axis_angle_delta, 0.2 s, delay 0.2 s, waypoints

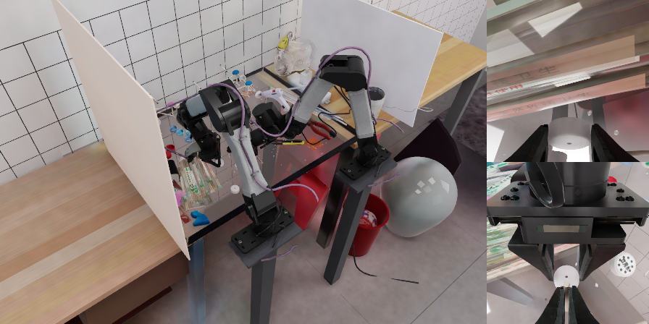R 308 127 72, 50 71 -50, 81 -58 -1, 2. L 334 166 16, -22 -28 -93, 82 -58 -2, 29. Camera -520 706 1072, 55 -42 -73, -61 -79 0

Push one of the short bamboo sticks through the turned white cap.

right position: 1.6 2.3 0.3; rotation: 0.78 -0.62 0.08 2.0; gripper: 0.0
left position: 0.0 0.0 0.0; rotation: 0.33 -0.90 0.27 0.9; gripper: 2.6
